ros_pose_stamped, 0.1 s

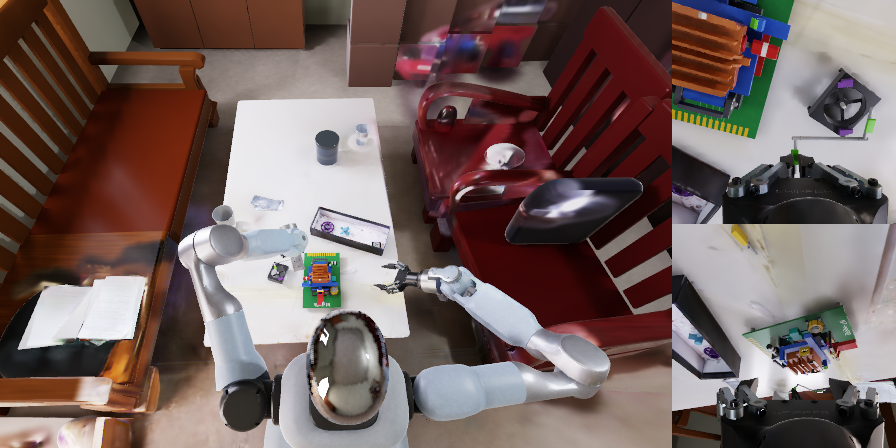R 424 -161 211, 37 71 -60, -89 45 -1, 78. L 573 169 109, 35 10 -93, -27 96 0, 7. Camera -90 32 1383, 53 -3 -85, -3 -100 2
right_pose: {position: {x: 0.4241, y: -0.1606, z: 0.2105}, orientation: {x: -0.469, y: 0.762, z: 0.230, w: 0.382}}
right_gripper: {position: 0.0778}
left_pose: {position: {x: 0.5727, y: 0.1695, z: 0.1093}, orientation: {x: -0.135, y: 0.974, z: 0.027, w: 0.182}}
left_gripper: {position: 0.0073}

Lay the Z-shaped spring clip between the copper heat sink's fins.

right_pose: {position: {x: 0.4239, y: -0.1606, z: 0.2104}, orientation: {x: -0.469, y: 0.762, z: 0.231, w: 0.382}}
right_gripper: {position: 0.0786}
left_pose: {position: {x: 0.5633, y: 0.1479, z: 0.1140}, orientation: {x: -0.115, y: 0.978, z: 0.021, w: 0.174}}
left_gripper: {position: 0.0000}
